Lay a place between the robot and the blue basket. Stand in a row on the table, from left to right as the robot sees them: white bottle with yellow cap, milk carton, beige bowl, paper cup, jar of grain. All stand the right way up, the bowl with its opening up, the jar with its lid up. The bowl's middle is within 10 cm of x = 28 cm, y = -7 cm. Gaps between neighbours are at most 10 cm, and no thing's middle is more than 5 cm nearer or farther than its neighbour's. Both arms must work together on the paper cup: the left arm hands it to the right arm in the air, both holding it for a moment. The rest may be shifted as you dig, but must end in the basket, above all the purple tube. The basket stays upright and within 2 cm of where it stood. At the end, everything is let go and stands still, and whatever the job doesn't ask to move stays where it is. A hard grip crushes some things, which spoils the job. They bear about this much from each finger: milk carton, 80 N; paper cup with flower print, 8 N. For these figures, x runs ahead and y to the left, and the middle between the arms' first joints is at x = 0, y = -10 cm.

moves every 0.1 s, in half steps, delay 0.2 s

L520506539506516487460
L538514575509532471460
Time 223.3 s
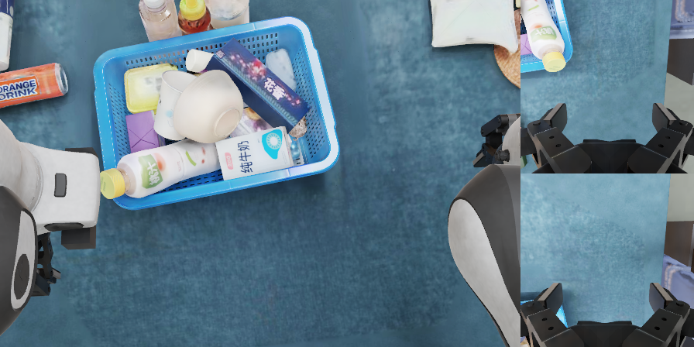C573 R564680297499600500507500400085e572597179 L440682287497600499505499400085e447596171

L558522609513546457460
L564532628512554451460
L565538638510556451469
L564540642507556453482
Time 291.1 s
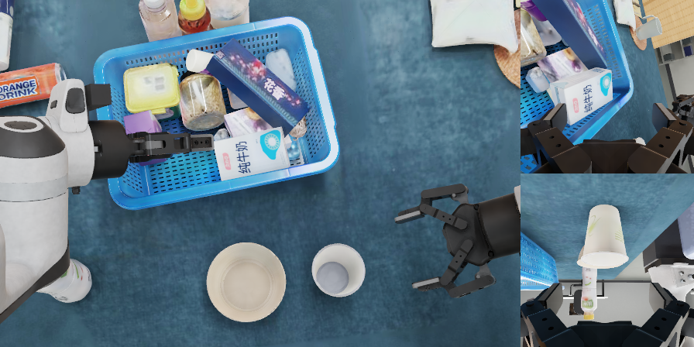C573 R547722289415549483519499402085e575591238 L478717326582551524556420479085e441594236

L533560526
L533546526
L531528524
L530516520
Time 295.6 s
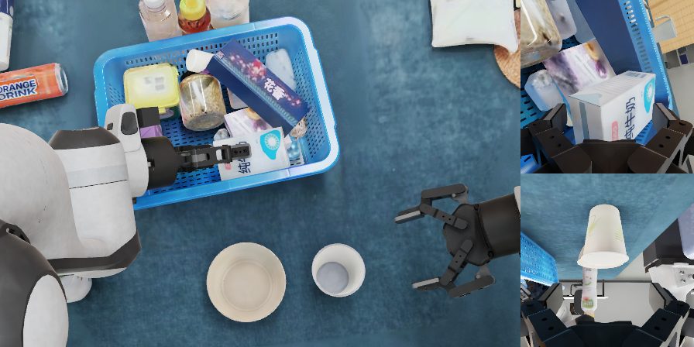C573 R547722289415549483519499402085e575591238 L490738333584546528553418477085e440606257

L506506503
L506506503
L506506503
L506504501
L504504500
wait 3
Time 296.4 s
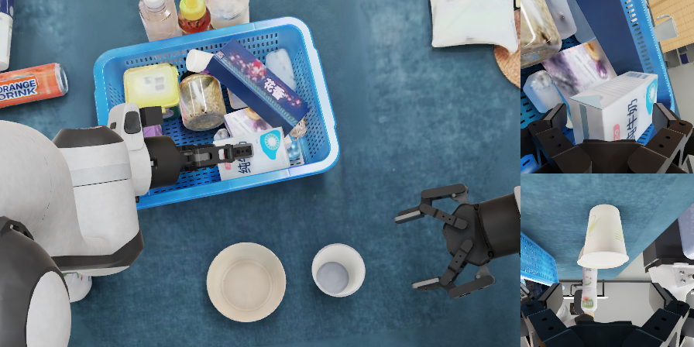C573 R547722289415549483519499402085e575591238 L491739333584546528553418477085e440607258

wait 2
L498482500502500498485
L496466500502500498485
L496458500502500498460
L494448497500500498460
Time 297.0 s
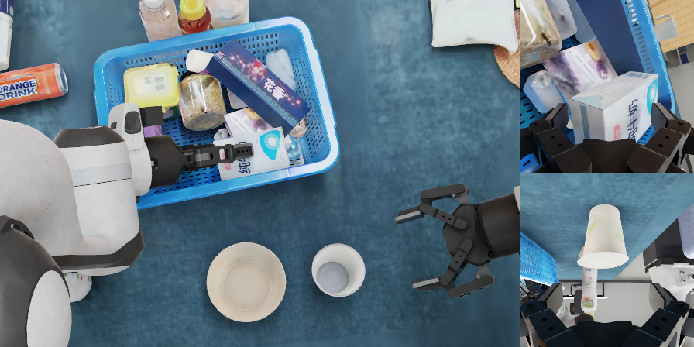C573 R547722289415549483519499402085e575591238 L491739333584546528553418476070e440607258

L494444497500500498460
L496444496498500498468
L491446495495498507477
L485444494494498515480
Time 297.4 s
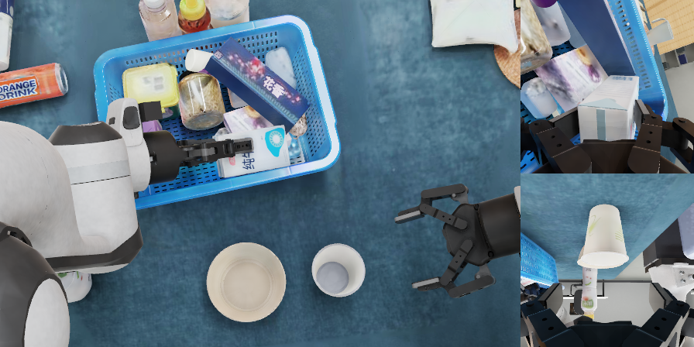C573 R547722289415549483519499402085e575591238 L492735335584545529552419475046e440605256

L481440492490498533482
L481434490489500547482
L489426487488500555483
L496418483489500557490
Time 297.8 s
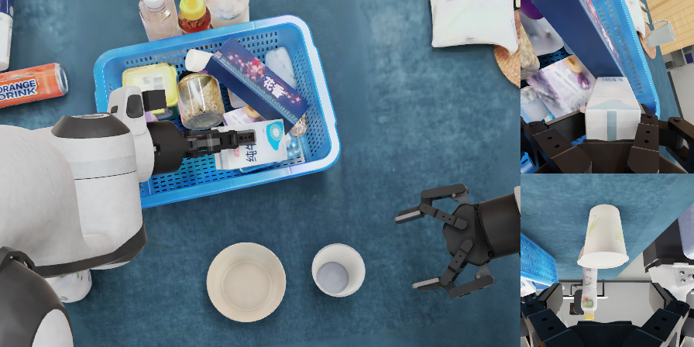C573 R547722289415549483519499402085e575591238 L492730336579554528561424477043e444601250

L506416479490500555490
L511420477490498555490
L511424477492498555490
L510428479492498555490
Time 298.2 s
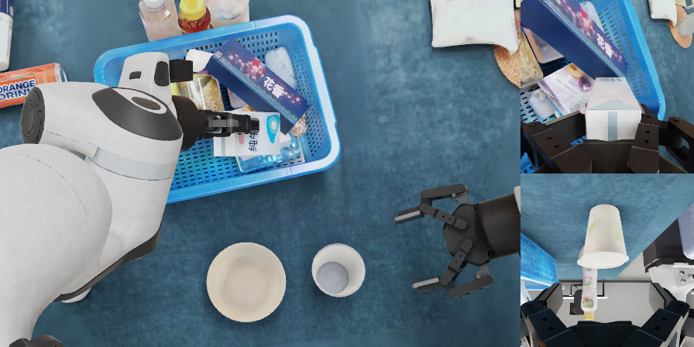C573 R547722289415549483519499402085e575591238 L493721337560577524580444480043e449595239

L510430481492498553490
L508430485492496553490
L504430486494494554490
L503430488492494553490
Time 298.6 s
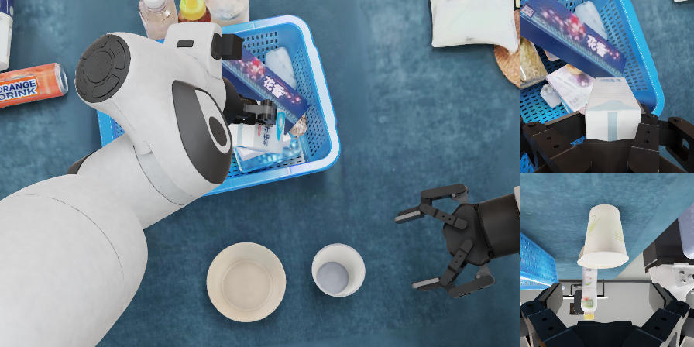C573 R547722289415549483519499402085e575591238 L497712336536591519593468481043e452592231

L494430481490494555490
L485428476488492555490
L446438447487486545490
L413450419488482535490
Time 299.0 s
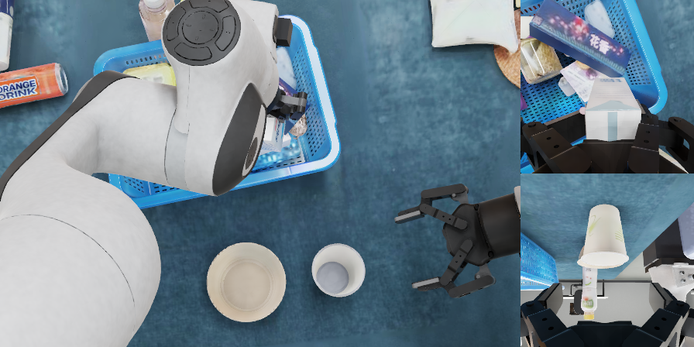C573 R547722289415549483519499402085e575591238 L501704335511598515598492482043e453591227

L375466395490478521490
L351478378490476513490
L338484367491474507490
L339486357492472503490
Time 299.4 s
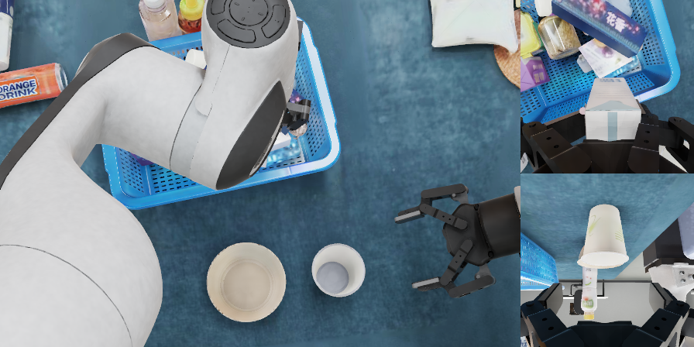C573 R547722289415549483519499402085e575591238 L493700326499600509599502488043e452589219

L346492351490476499490
L354496350490476497490
L371528360492480497490
L386560372494482497490
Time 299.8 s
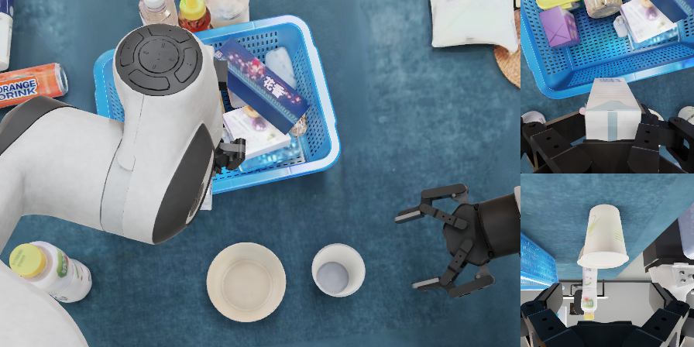C573 R547722289415549483519499402085e575591238 L473701310499600503600501499043e448588204

L417596398496488500490
L444620425498492500490
L466624448
L476620463
